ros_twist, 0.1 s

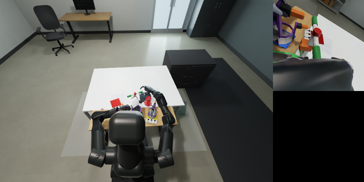R 635 -74 225, -5 86 -51, 85 30 43, 51, tips -55 85 167, -60 153 180, -50 91 113, -69 94 108, -86 95 101. L 499 2 230, 69 31 -66, 40 -91 -1, 21, tips -5 118 151, -4 164 160, 16 107 102, 27 112 103, 43 113 105. Camera -95 -35 1141, 63 1 -78, 2 -100 0

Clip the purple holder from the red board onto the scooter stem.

right_twist: {linear: {x: -0.004, y: 0.038, z: -0.015}, angular: {x: 0.00, y: 0.00, z: 0.00}}
right_gripper: {position: 0.050}
right_thumb: {thumb_x: 0.000, thumb_y: 0.000, thumb_z: 0.000}
right_index: {index_x: 0.000, index_y: 0.000, index_z: 0.000}
right_middle: {middle_x: 0.000, middle_y: 0.000, middle_z: 0.000}
right_ring: {ring_x: 0.000, ring_y: 0.000, ring_z: 0.000}
right_little: {little_x: 0.000, little_y: 0.000, little_z: 0.000}
left_twist: {linear: {x: 0.016, y: -0.069, z: -0.096}, angular: {x: 0.02, y: 0.02, z: -0.04}}
left_gripper: {position: 0.000}
left_thumb: {thumb_x: 0.000, thumb_y: 0.000, thumb_z: 0.000}
left_index: {index_x: 0.000, index_y: 0.000, index_z: 0.000}
left_middle: {middle_x: 0.000, middle_y: 0.000, middle_z: 0.000}
left_ring: {ring_x: 0.000, ring_y: 0.000, ring_z: 0.000}
left_little: {little_x: 0.000, little_y: 0.000, little_z: 0.000}
